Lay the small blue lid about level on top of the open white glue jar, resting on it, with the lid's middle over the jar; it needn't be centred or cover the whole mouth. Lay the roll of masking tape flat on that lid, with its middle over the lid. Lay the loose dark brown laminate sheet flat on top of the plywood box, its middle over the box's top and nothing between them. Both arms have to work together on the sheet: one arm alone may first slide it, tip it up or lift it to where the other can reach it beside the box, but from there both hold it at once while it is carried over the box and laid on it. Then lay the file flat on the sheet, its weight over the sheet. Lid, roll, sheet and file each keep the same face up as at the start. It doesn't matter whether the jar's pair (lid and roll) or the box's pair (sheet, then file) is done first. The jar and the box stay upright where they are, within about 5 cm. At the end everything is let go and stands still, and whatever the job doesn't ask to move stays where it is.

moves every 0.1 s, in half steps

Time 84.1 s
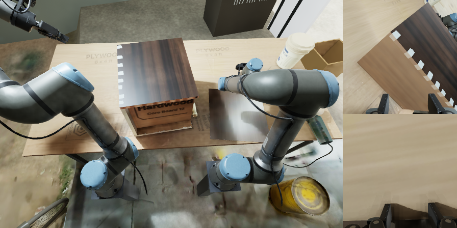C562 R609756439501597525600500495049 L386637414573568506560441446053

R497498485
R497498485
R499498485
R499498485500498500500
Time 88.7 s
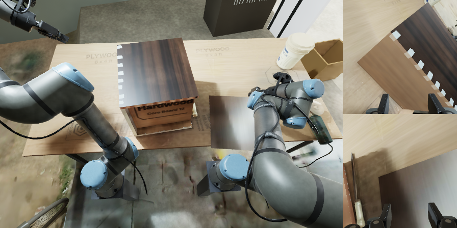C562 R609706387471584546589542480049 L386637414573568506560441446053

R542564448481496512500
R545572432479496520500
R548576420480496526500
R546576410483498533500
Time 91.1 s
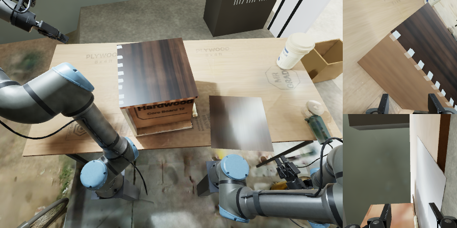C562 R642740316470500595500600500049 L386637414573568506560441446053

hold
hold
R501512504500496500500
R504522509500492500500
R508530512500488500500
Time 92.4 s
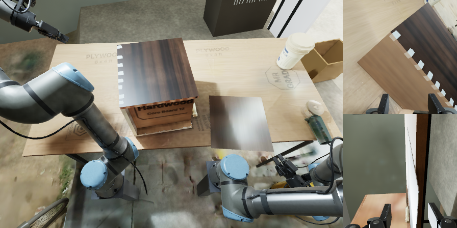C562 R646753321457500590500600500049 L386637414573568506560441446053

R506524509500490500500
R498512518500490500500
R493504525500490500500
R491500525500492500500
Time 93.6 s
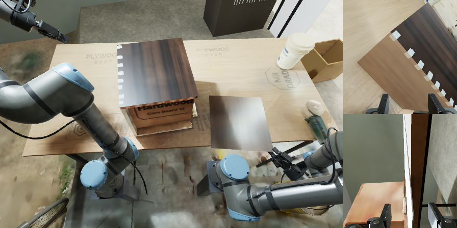C562 R642755332444500583500600500049 L386637414573568506560441446053

R491500525500492500500
R495500513500496500460
R497500505500498500460
R500500500500500500460
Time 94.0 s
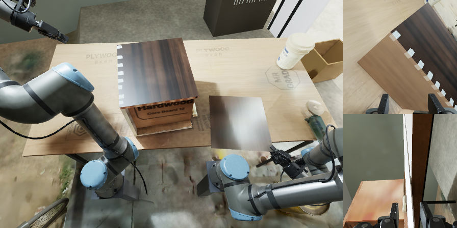C562 R642755335441500581500600500031 L386637414573568506560441446053

R500500500500500500470
R500500500500500500486
R500498500500500500492
hold
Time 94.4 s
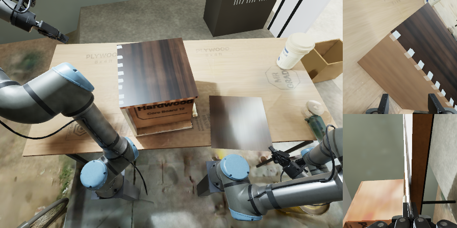C562 R642755335441500581500600500004 L386637414573568506560441446053

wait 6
R500456500
R500410500
R500420500
R500466500
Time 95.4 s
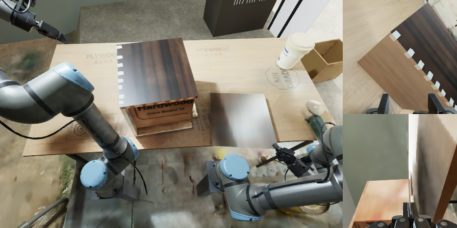C562 R642743335441500581500600500004 L386637414573568506560441446053

hold
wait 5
R497456505500496500497
R494410511498492500497
R490372516498490498497
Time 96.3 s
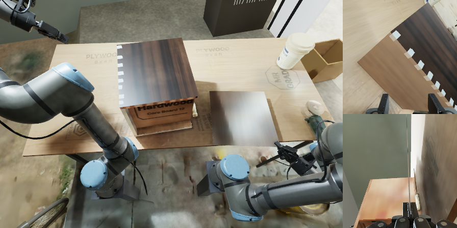C562 R641734336439500579500600500004 L386637414573568506560441446053

R490370516498490498497
R490372516500490498497
R490372516498490498497
R490372516498490498497
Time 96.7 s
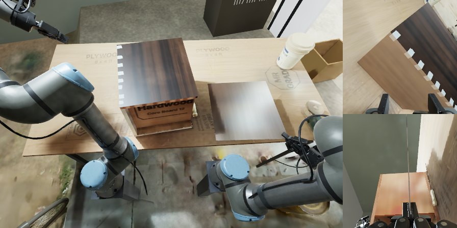C562 R639711339435501576501600499004 L386637414573568506560441446053

R490372516498490498497
R490372516500488498497
R488372518500490498497
R488370518500490498497
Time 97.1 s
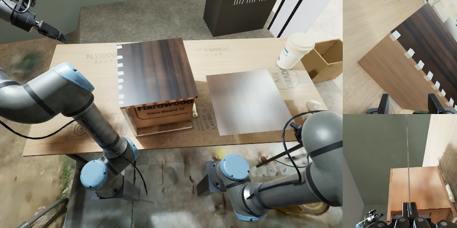C562 R637689342430502571501600499004 L386637414573568506560441446053

R488372518498490498497
R488372518498490498497
R486372517498490498497
R486372517500490498497
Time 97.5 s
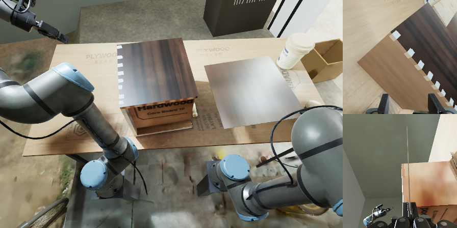C562 R635666345426503567502600498004 L386637414573568506560441446053

R486372517500488498497
R486372517500488498497
R484372517498490498497
R490418510498494498497
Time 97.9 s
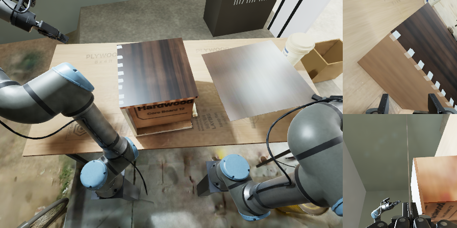C562 R633644348422504562503600498004 L386637414573568506560441446053

R493464505
hold
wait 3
L519502506498502498500
L571506523493508486500
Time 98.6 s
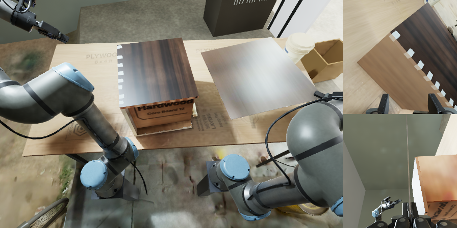C562 R633641349421505562504600498004 L388637414574567505559440446053

L646510543486518470500
L719514557479528455500
L777512555470532447500
L816512541460534447500
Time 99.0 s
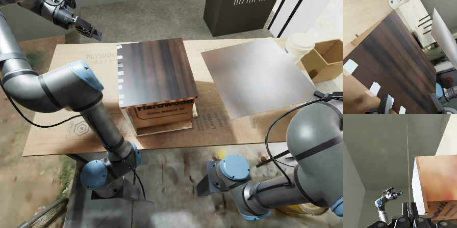C562 R633641349421505562504600498004 L428640423588544483531419449053

L713508519470522467500
L720510504465522470500
L750514488457522470500
L725512489462520476500
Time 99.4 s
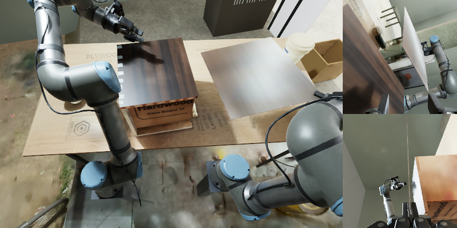C562 R633641349421505562504600498004 L473642424591518462506405469053

L708516473461518483500
L709522459457516489500
L765532438449520489500
L703530441460514496500
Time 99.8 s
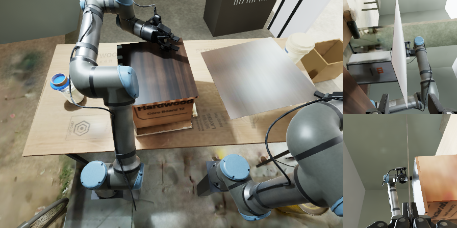C562 R633641349421505562504600498004 L508645417587501452497400492053

L628522458476510499500
L556512479488506499500
L513504497
hold
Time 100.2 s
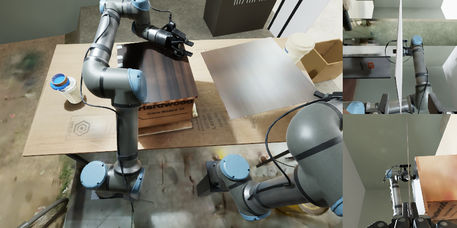C562 R633641349421505562504600498004 L524648412585495448496400503053

hold
hold
hold
L537500490
L601500466
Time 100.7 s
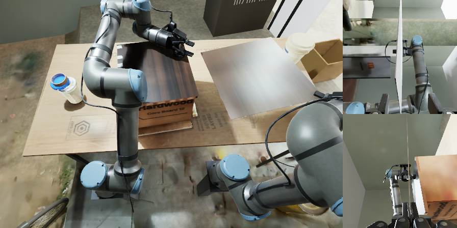C562 R633641349421505562504600498004 L524648412585495448496400503053

L628498456
L584500471
L526500491
hold
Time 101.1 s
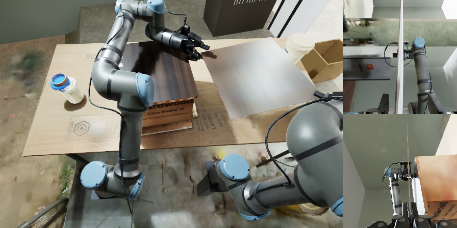C562 R633641349421505562504600498004 L541648406585495447496400503053

hold
hold
L500500500500500500460
L500500500500500500460
L500500500500500500460
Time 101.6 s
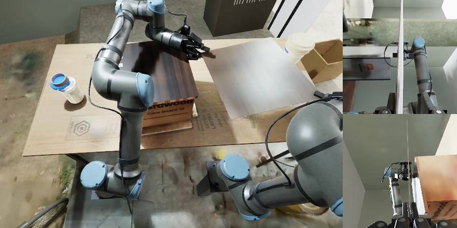C562 R633641349421505562504600498004 L541648406585495447496400503029

L500500500500500500464
L500500500500500500478
L500500500500500500490
hold
